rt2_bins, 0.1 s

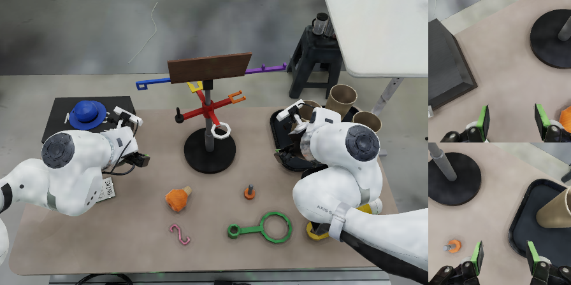R 488 -224 186, 51 19 -84, 52 -84 13, 64. L 484 226 167, 49 -19 -85, -43 -90 -4, 65. Camera -1 -8 982, 54 0 -84, -2 -100 -1

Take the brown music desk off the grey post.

0 128 134 143 131 132 122 132 125 123 138 121 135 138 161
